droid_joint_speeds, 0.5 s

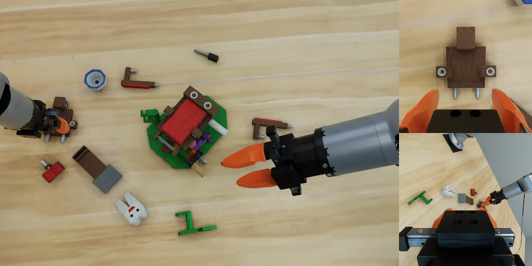R joints 31 93 -62 22 48 -101, 234 -60 241, -3 85 -53, 53 46 71, 39. L joints -15 118 -83 48 1 -7, 395 302 51, 10 -2 -99, -15 -99 0, 64. Camera 138 1 756, 30 -2 -95, -8 -100 0

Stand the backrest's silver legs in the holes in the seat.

[0.00, 0.07, -0.16, 0.24, 0.13, -0.40, 0.56, 0.00, 0.00, 0.00, 0.00, 0.00, 0.00, 0.30]
